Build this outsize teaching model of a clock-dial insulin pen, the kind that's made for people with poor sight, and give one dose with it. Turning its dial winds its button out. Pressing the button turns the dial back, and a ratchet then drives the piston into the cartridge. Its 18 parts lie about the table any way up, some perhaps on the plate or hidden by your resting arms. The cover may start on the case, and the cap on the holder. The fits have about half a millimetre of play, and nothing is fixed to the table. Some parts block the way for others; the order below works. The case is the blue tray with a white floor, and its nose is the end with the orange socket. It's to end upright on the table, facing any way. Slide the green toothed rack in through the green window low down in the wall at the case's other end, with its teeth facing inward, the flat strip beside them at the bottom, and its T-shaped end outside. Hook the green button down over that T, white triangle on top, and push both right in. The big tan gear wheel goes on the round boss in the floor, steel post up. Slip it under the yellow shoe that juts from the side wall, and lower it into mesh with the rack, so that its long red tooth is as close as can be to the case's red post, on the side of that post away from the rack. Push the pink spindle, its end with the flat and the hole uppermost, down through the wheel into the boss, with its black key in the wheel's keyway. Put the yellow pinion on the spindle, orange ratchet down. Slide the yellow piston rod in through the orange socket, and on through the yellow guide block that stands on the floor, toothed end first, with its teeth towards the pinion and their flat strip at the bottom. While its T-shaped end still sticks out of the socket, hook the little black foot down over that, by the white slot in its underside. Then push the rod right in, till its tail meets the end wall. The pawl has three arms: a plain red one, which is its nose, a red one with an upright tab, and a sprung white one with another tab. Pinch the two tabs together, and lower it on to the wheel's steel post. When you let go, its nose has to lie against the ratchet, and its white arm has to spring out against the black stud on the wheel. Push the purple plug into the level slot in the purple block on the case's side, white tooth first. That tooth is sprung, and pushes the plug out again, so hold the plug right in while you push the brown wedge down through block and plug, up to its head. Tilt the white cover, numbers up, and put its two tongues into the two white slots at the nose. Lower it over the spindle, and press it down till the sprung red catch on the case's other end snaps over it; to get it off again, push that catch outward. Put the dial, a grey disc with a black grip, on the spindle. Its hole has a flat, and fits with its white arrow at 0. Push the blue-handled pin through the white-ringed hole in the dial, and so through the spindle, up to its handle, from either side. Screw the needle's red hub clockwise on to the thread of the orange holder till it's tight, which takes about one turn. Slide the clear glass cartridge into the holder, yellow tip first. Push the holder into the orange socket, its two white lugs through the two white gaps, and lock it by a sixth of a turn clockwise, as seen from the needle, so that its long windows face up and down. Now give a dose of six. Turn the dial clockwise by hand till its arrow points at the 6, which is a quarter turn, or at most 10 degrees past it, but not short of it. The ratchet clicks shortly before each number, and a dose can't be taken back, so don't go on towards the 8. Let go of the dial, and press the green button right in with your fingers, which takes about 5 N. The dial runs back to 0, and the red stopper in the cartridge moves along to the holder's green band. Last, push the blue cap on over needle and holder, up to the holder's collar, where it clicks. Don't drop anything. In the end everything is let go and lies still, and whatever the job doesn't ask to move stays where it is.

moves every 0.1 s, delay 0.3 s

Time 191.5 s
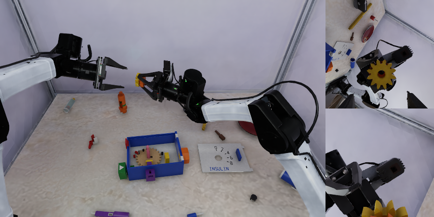C540 R479600411408483536500590543047 L467597408591535522517419557059

R500502500 L518506504501501500500
R500502500 L522507506
L524508507
L518507508
L514504510
L512501510503500500500
L514500510503500500500
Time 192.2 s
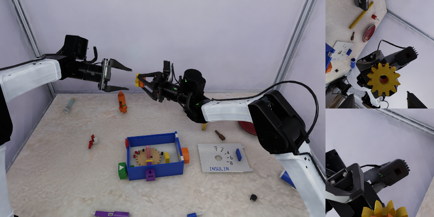C540 R479600411408483536500590543047 L472599408591536521518421558059

L515501508503500499500
L514502506
L513503507
L512505507
